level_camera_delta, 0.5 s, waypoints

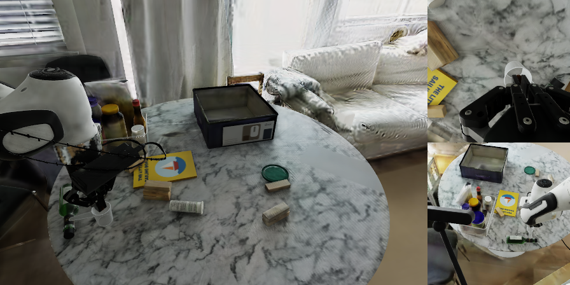R -284 503 442, 0 100 0, -56 1 -83, 11. Camera 566, 0 57 82, 100 -1 0

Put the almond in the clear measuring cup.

R501500499500500500491
